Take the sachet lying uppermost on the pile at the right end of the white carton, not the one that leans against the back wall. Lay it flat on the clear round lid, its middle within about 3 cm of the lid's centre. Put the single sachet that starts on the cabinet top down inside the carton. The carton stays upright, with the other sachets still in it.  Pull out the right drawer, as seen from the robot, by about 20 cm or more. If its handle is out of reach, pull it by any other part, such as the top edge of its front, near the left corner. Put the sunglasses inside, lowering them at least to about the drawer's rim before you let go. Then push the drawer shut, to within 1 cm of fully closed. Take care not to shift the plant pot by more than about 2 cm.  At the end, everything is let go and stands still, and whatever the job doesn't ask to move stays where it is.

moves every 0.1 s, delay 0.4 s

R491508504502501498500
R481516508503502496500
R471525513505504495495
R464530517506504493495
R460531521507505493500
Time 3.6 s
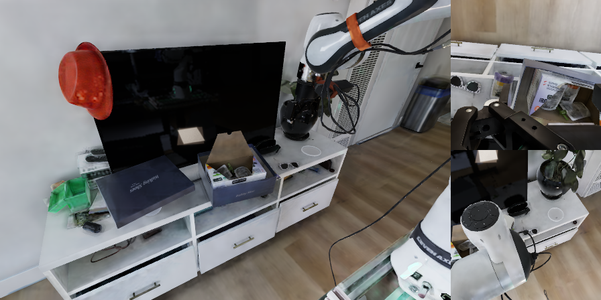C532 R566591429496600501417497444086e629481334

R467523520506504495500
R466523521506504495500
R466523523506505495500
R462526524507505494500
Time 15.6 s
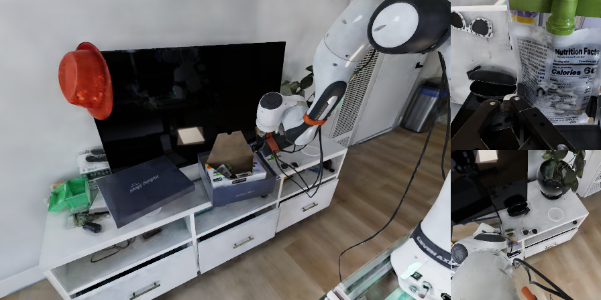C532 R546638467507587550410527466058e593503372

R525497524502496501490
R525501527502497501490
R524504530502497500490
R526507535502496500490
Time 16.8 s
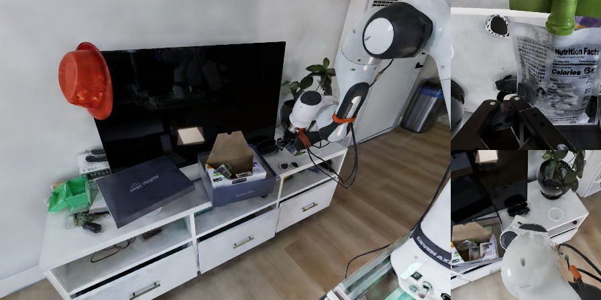C532 R576642481499588547412522459058e601506383

R514509542503497502490
R516509543503498502490
R517510544503498502490
R520511547503497502490
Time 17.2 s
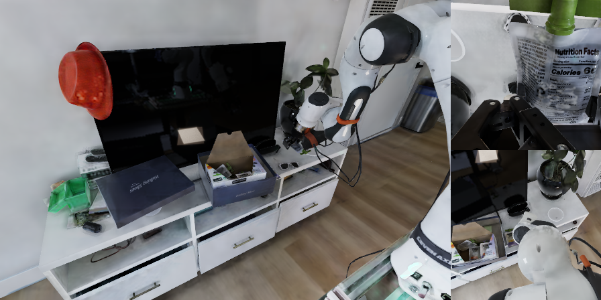C532 R586646490498588548413522456058e606511390

R516509542503498502490
R519510543503498502490
R521511545502498501490
R523512548502498501490
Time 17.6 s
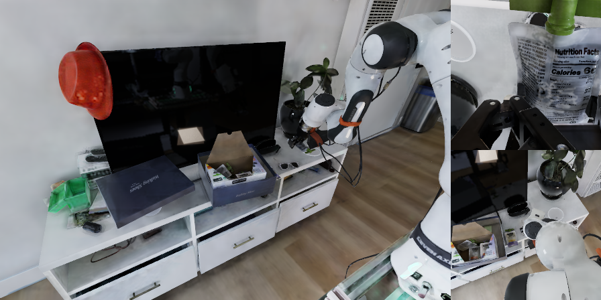C532 R594649497496588548414521454058e613516396

R520510543
R523511544502499500490
R525512544
R527514547502499500490
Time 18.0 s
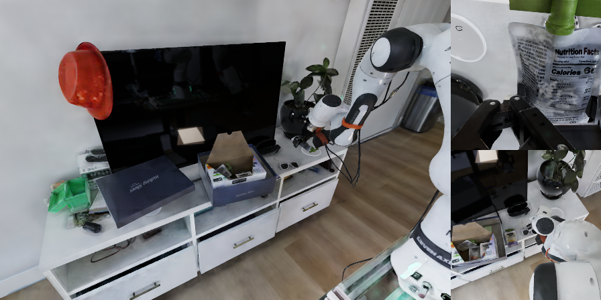C532 R601652504493588548415520452058e623520401

R522512541
R525514542
R527515543501500500490
R529516547500500501490
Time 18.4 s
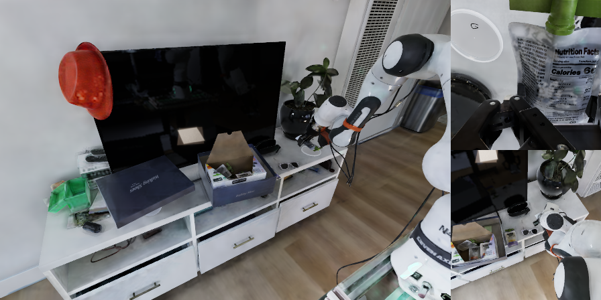C532 R610655513491587548416519449058e637527404

R524513541
R523517543
R523522544500501501490
R519523542
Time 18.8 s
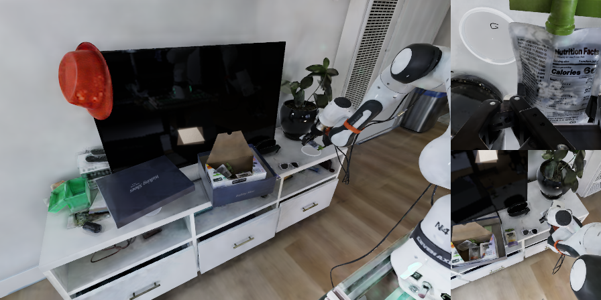C532 R618658520490587548417519448058e646535406

R517528544
R515532544
R512530541
R510530537
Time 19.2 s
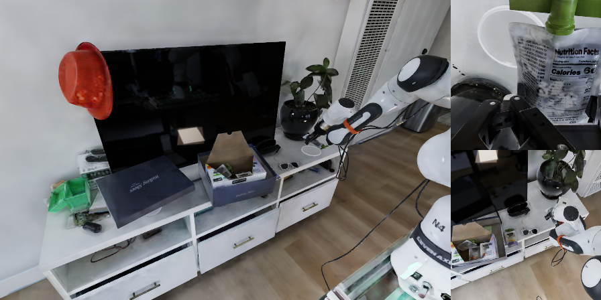C532 R625662529488587548418518446058e654545407

R509528532
R508525529
R506523524
R503520519
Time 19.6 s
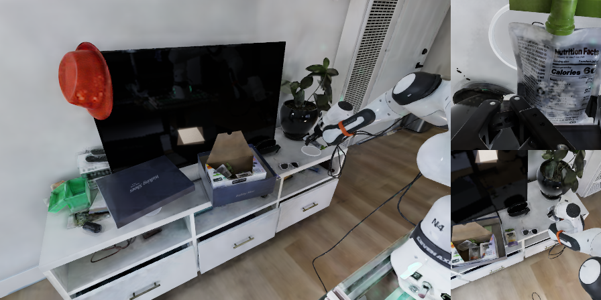C532 R629669537487587548418518446058e656559409

R502517516
R502515513
R502511511
R502511510
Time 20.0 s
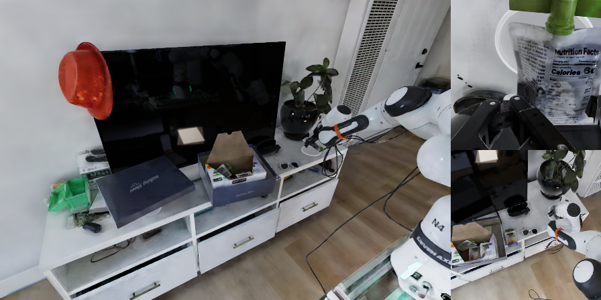C532 R631675542487586549418518446058e654569409

R501512509
R501512509
R500510508
R500508507
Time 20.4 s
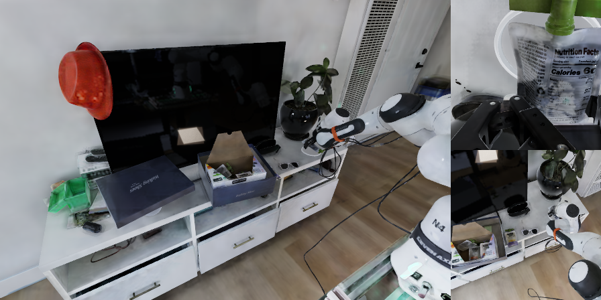C532 R631679544487586549418518446058e652575409

R501505506
R501504506
R501503506
R500503506
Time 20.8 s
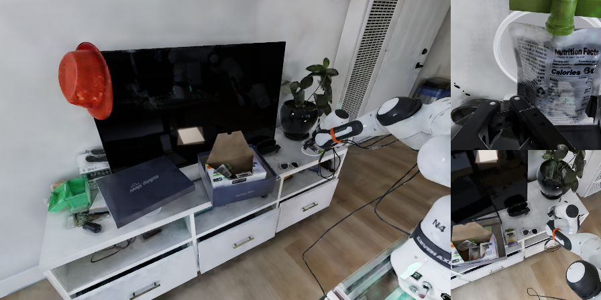C532 R631681545487586549418518447058e650578409

R501501507
R504498508
R507496507
R509495506
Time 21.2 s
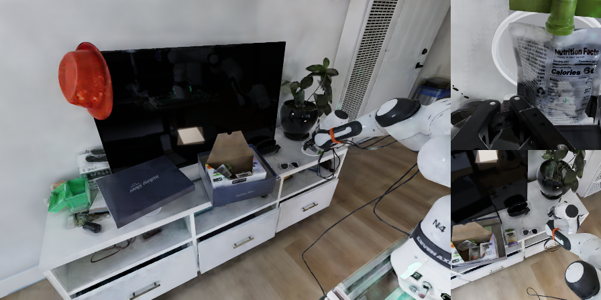C532 R631682544487587548417518446058e649579409

R506496503
R503497501
hold
R499500499
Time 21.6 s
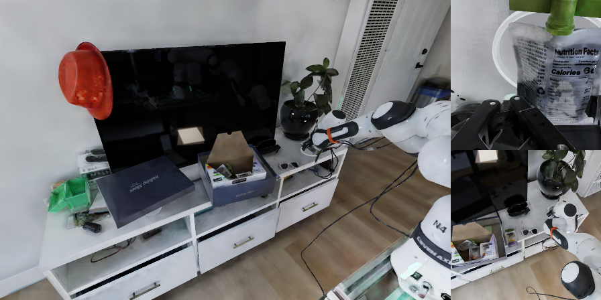C532 R630683545488587548417517447058e647581409

R499500498
R499500498
R499500498
R499500498
